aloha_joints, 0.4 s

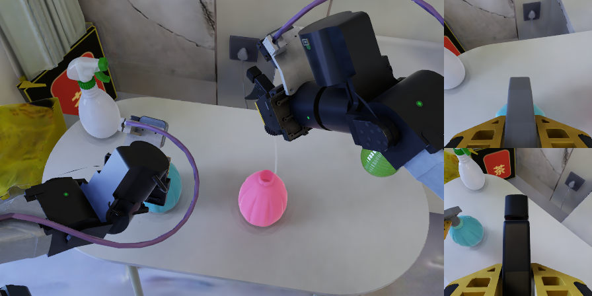R joints 40 79 89 -52 1 1, 291 -70 323, 58 46 -68, 63 -78 0, 16. L joints -51 67 41 -16 -35 -23, 274 122 174, 82 -11 -56, -18 -98 -8, 16. Camera -107 -22 819, 53 3 -85, 6 -100 0
[-0.890, 1.177, 0.719, -0.287, -0.611, -0.393, 0.17, 0.696, 1.377, 1.549, -0.914, 0.015, 0.010, 0.18]

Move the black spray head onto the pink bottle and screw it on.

[-0.847, 1.203, 0.697, -0.198, -0.580, -0.392, 0.00, 0.696, 1.377, 1.549, -0.914, 0.015, 0.010, 0.00]
